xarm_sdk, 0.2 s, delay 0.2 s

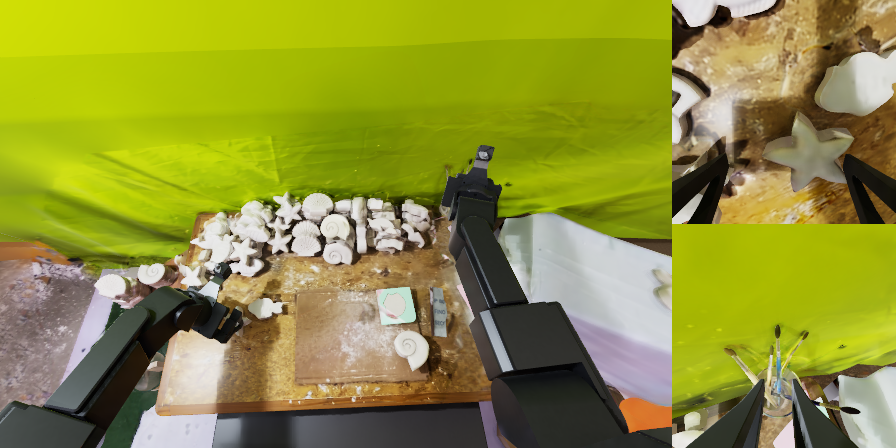R 645 -273 185, 82 -32 -47, -31 -94 10, 22. L 375 284 41, 14 -18 -97, -44 -89 10, 89. Base. Camera 218 24 727, 50 1 -87, 0 -100 -1
right.set_servo_cartesian([645.2, -273.3, 185.2, 168.0, -61.4, -7.7])
right.set_gripper_position(183)
left.set_servo_cartesian([375.0, 283.9, 41.5, 174.0, -11.9, -25.3])
left.set_gripper_position(760)
base.move(0.0, 0.0, 0.0)

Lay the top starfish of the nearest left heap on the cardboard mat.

right.set_servo_cartesian([645.0, -273.3, 185.1, 167.9, -61.4, -7.7])
right.set_gripper_position(174)
left.set_servo_cartesian([378.7, 277.3, 53.1, 174.4, -12.3, -25.6])
left.set_gripper_position(801)
